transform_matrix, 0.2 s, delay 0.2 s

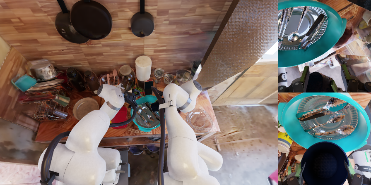R 323 -106 270, 6 53 -85, -97 -18 -18, 73. L 378 13 257, 9 -70 -71, 89 -26 36, 64. Camera -91 28 1210, 49 0 -87, -5 -100 -2
right matrix: 0.253 -0.966 0.060 0.323 -0.831 -0.185 0.526 -0.106 -0.496 -0.182 -0.849 0.270; gripper: 0.073
left matrix: 0.440 0.893 0.087 0.378 0.669 -0.262 -0.695 0.013 -0.599 0.365 -0.713 0.257; gripper: 0.064

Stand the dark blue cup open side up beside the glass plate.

right matrix: 0.277 -0.961 -0.006 0.283 -0.887 -0.258 0.383 -0.159 -0.369 -0.101 -0.924 0.279; gripper: 0.034
left matrix: 0.512 0.859 0.028 0.374 0.717 -0.409 -0.564 -0.015 -0.473 0.309 -0.825 0.241; gripper: 0.050
